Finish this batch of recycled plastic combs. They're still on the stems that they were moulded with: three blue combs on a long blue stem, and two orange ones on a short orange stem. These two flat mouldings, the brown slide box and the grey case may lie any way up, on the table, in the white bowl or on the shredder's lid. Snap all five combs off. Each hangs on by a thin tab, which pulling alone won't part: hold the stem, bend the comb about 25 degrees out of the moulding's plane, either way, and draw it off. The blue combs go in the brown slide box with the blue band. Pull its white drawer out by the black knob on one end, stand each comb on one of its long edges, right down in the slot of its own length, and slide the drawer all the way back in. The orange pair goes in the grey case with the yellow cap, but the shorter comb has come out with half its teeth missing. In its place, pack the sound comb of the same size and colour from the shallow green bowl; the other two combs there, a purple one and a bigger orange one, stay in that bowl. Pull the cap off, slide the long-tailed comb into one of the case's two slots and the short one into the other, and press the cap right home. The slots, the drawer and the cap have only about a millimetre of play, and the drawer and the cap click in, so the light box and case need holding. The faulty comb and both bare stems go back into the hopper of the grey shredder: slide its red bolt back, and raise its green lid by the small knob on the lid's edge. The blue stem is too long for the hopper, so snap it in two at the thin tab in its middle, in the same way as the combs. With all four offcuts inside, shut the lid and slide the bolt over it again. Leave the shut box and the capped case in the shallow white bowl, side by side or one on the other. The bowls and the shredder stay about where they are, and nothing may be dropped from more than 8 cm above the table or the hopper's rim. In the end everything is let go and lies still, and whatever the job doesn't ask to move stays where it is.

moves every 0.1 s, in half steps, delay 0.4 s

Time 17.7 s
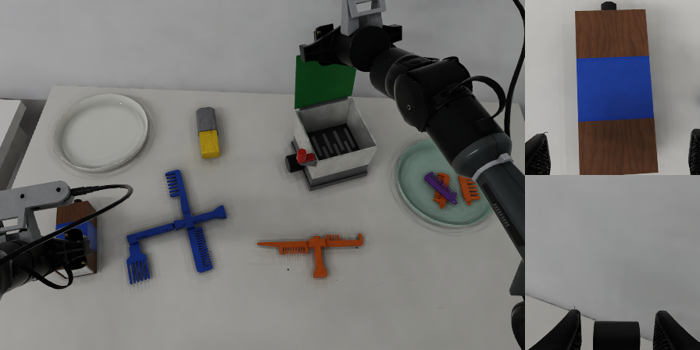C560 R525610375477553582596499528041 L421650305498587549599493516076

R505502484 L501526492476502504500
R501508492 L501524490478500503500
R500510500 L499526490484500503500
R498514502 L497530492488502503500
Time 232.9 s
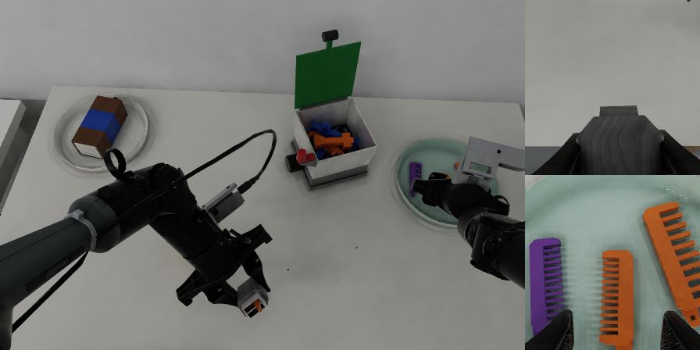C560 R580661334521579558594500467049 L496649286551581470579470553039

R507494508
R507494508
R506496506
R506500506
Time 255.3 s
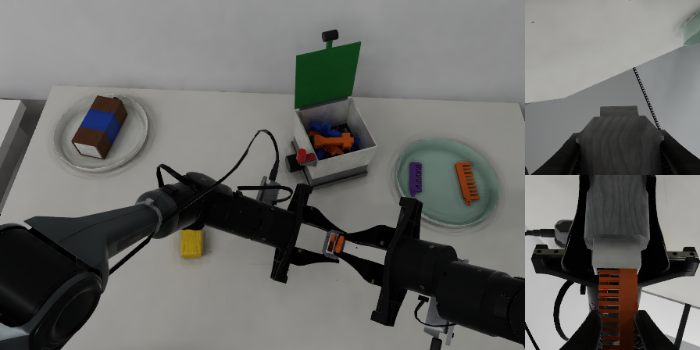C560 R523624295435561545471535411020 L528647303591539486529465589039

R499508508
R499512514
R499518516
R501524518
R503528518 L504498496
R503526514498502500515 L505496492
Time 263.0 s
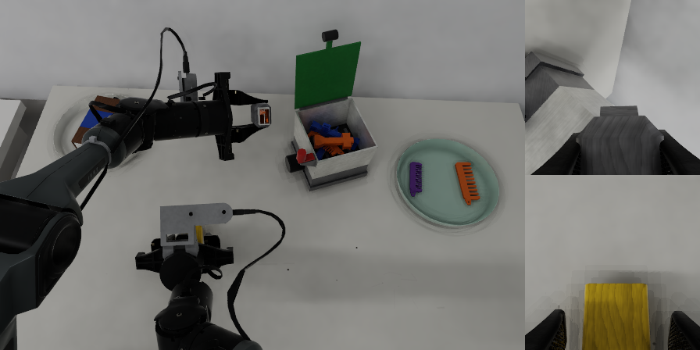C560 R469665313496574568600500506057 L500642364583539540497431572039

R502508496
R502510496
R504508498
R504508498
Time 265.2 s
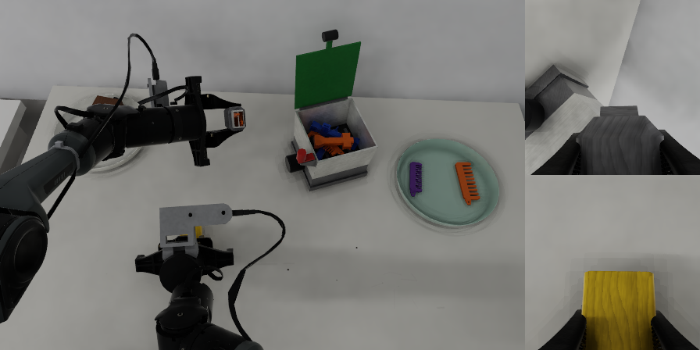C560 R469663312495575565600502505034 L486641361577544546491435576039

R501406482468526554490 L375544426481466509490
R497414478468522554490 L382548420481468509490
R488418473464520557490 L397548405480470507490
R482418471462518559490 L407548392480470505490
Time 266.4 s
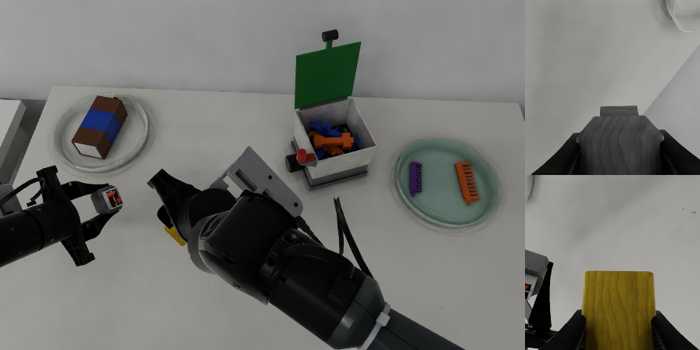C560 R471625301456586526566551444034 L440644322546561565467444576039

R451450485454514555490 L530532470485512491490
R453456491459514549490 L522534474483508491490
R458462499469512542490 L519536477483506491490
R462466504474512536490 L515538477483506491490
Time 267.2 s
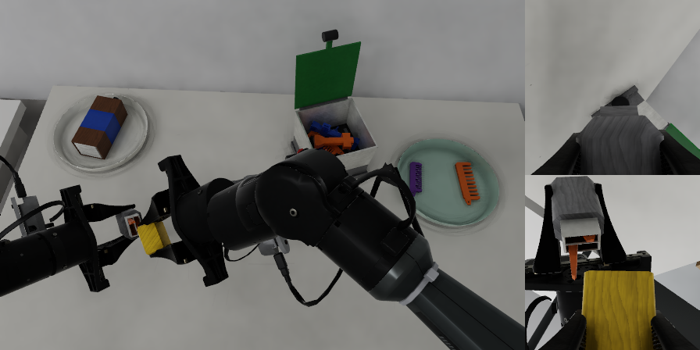C560 R464615294427568500537540416034 L451640313558556559476442578039

R474480508493506520490 L505514492494502498490
R474480508493506518490 L502504496
R473492512495504516490
R473506512495502512490
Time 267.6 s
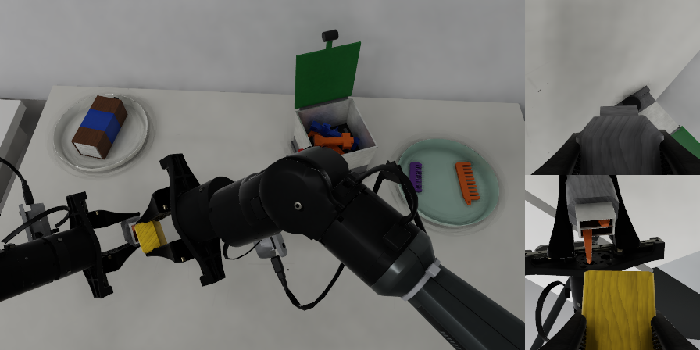C560 R463615294425566499534538414034 L452644310561557555476447581039

R475516514497500510490
R477518514497500508490
R477518512498500506490
R477518512498500506490
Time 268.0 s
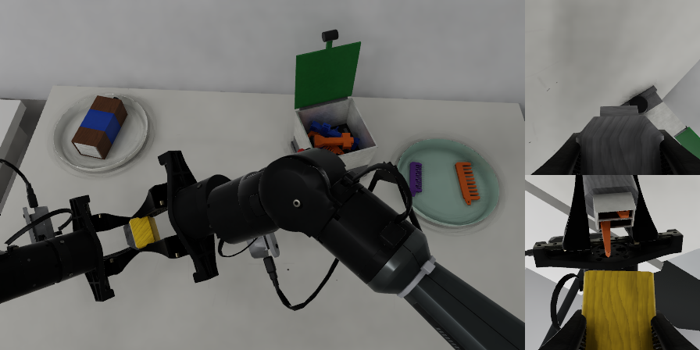C560 R461615295422563500530538413034 L453645310562557554476448582039

R481512509498500506490 L502496502
R484510505 L506494500
R488500499496500506490 L504496500
R492488497498500506490
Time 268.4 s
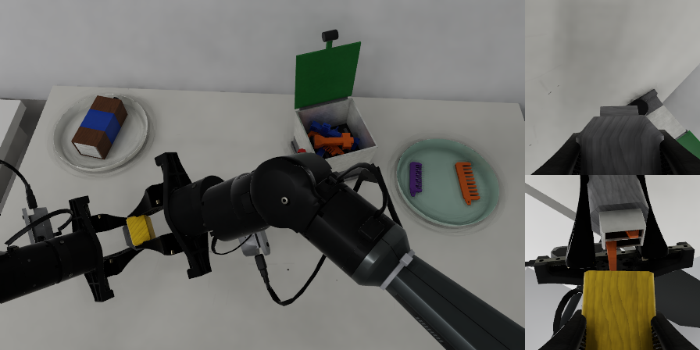C560 R459619298421561500530538413034 L452646310561559554476449583039

R492486495
R494488494
R496490494
R498492496
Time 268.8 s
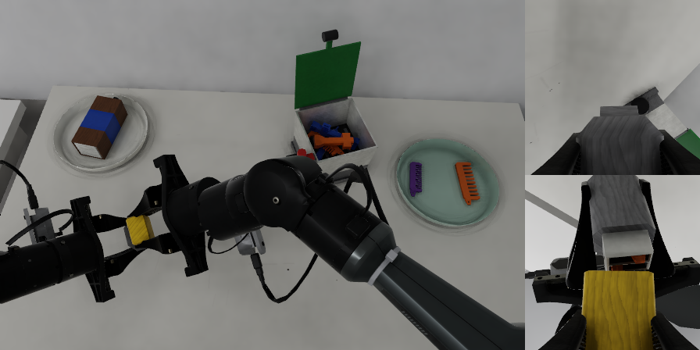C560 R457622299421561500530538412034 L453645309562558553476449583039

R498494496
R500496496
R500496498
R500496498
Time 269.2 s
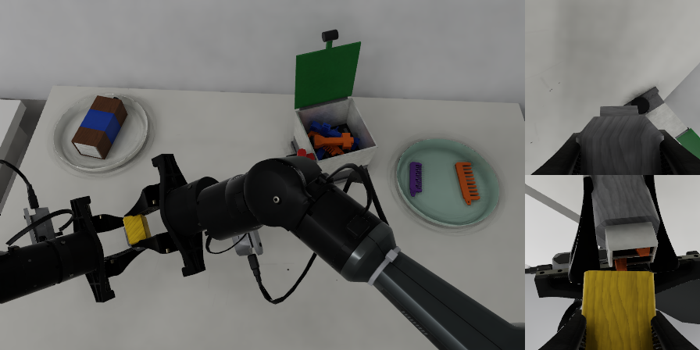C560 R457622299420560500529538412034 L453645309562558553476449583039

hold
hold
hold
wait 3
R496510496
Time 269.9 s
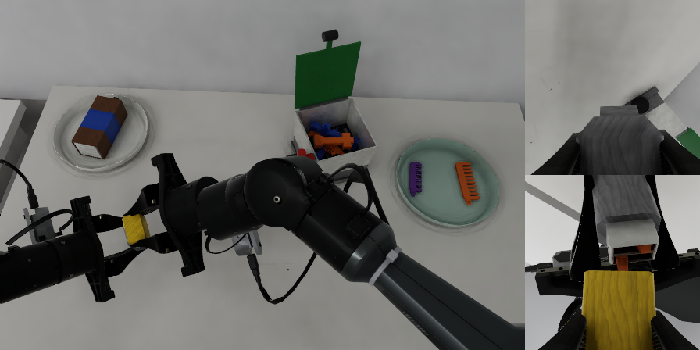C560 R456621299420560500529538412034 L453645309562558553477449583039

R494520494
R492526501
R490526507
R493522511
R497528512
R503526512
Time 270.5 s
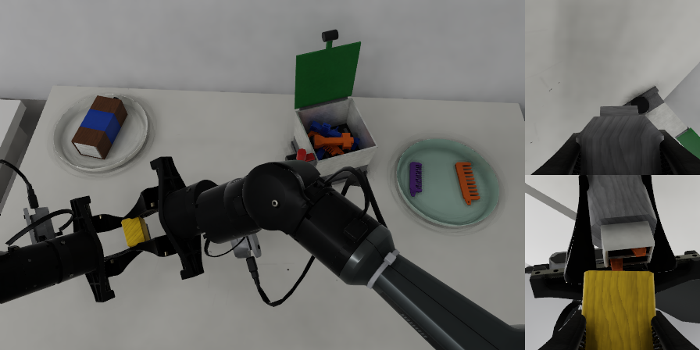C560 R456622298420560499529538412035 L453645309562558553477449583039

R509522511
R513520511
R515522509
R512522503
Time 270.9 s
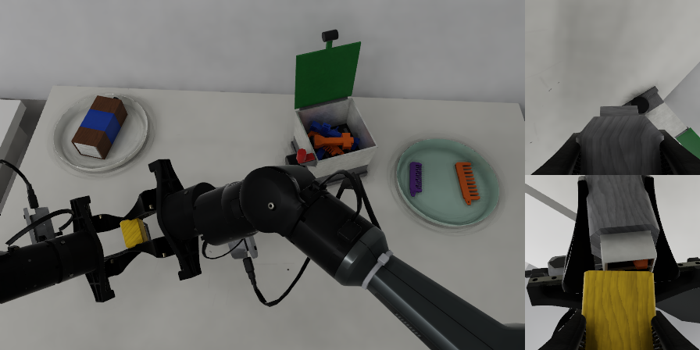C560 R455624299419559500529539413035 L453645309562558553476449583039

R512524497
R510526497498502500490
R508524495498500504490
R508524497501496512490
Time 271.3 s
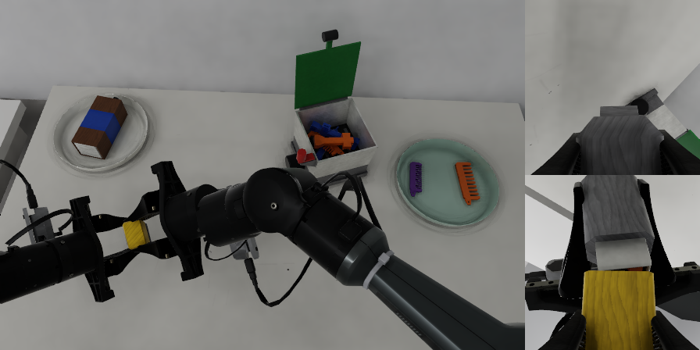C560 R455625299419558499529539413035 L453645310561558554476449583039

R508524497503492520490
R506524498506488526490
R504522500506488528490
R500520500503490522490
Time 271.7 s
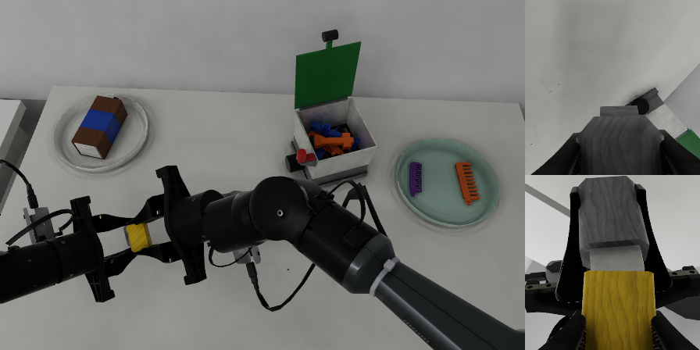C560 R456626299417556501527541413035 L453645310561558554477449583039

R496518500501492516490
R494520502497494508490 L504496500500502498490
R496524502496494502490 L508494497502504496490
R498526502494496498490 L512494497502506496490
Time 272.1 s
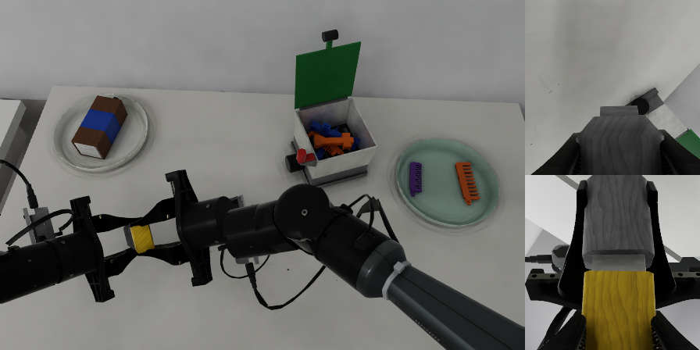C560 R457628299410543500524550416034 L453645310561558554477449583039

R500528504494496498490 L514492495502506496490
R500526502492496499490 L514494495502506496490
R500526502492496499490 L514494495502506496490
R500526502492496499490 L514494495502506496490
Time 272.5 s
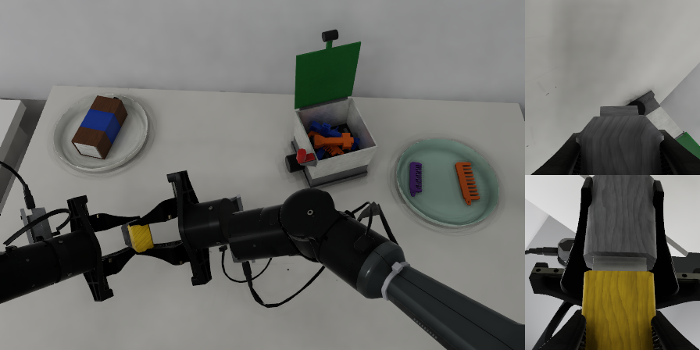C560 R456628299408539500522553418035 L452645310560558555475449582039

R500526500492496499490 L514494495502508496490
R502526502492496499490 L514494495502506496490
R502524500494498498490 L514494495500506496490
R502516500 L506498498
R500514498 L504498498
R502514498 L504498498
R500506494 L502500500500500500490
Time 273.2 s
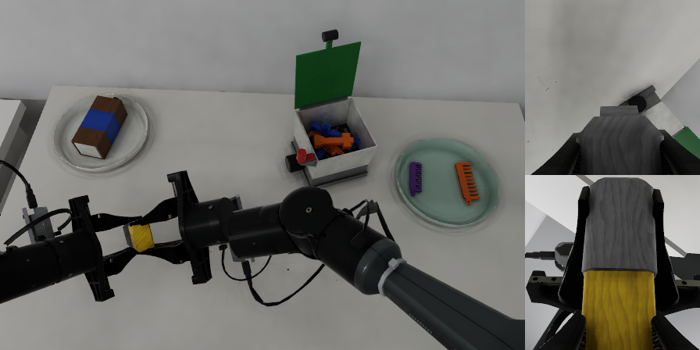C560 R456629300408538499523552417035 L453645310562557554476449582039

R499498492498496500490 L496504500498500502490
R499500492498496500526 L496504500
R499500492498496500526 L498504500
R500500494500498500521 L496504502
R499490490 L482512507501494508490
R497482486502494502500 L477514510499492510490
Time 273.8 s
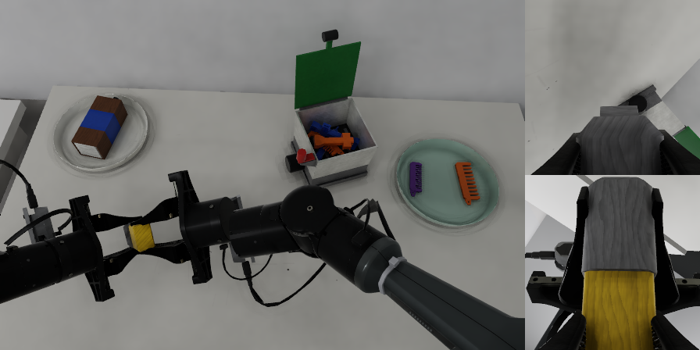C560 R456629300408538498522551417036 L453645310562557554476449582039

R497482484502494502500 L475514510499492510490
R497482484502494502500 L477514510499492510490
R525472486 L473520522499510520490
R551464489 L468524532500530530490
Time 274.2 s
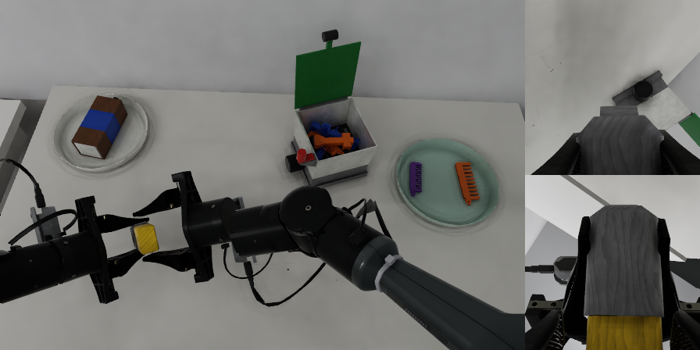C560 R456632301408539499522550416059 L456643308566555551477450583039

R566468500506496500500 L465518544504542538490
R567476512514496495500 L463510547507544540490
R558484528529494488482 L458494557511544541490
R551488539543490481482 L450486565515542545490
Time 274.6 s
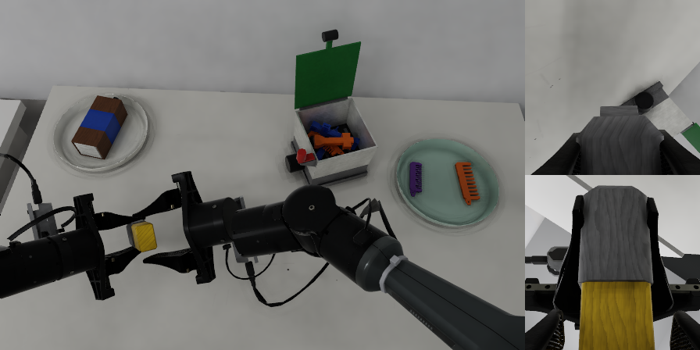C560 R458629300408539498523550416059 L453645311563559550483448584039

R547490551555490476492 L443478576517540549490
R546486561560490474500 L437472582522536553490
R547484567560490472500 L434466589522532553490
R547484573560492472500 L436462590524528555490
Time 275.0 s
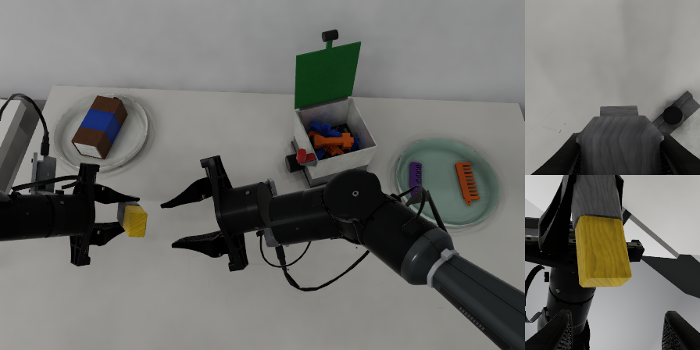C560 R469624303409542500526557422046 L447646320561571537517443581039

R551482579560494470500 L432456601526524556490
R556482585562496468500 L429452609530522560490
R560478590564496466500 L426448621532518564490
R564476596564498464500 L426444627534516566490
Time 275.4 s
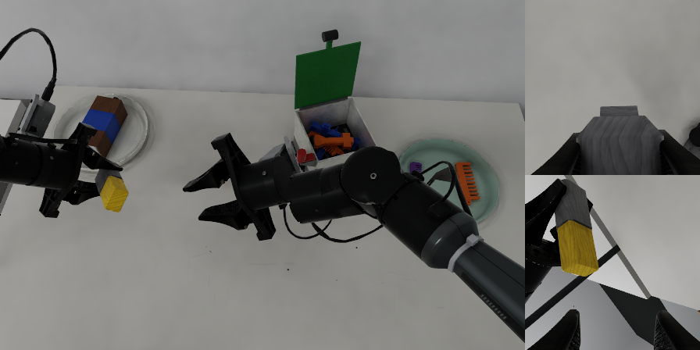C560 R476622311416553507542573446042 L438642333548582530550446567039

R569472598564500464500 L430446631534514566490
R569472598562502466500 L434448631534512564490
R573468601562502464500 L444458628536510562490
R575462605564502462500 L452462625536508562490
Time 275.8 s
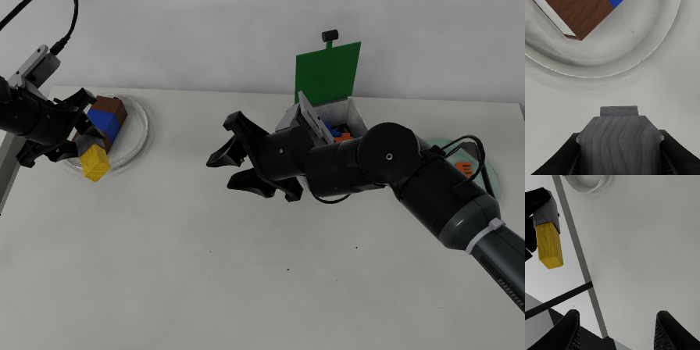C560 R485620321425564518559576473042 L428639349527591531575460553039

R577456607563504460500 L465462607533508552490
R579456605561504460500 L474454588533506542490
R583454605561504458500 L478442566532506530490
R585448607563504458500 L481428553532504522490
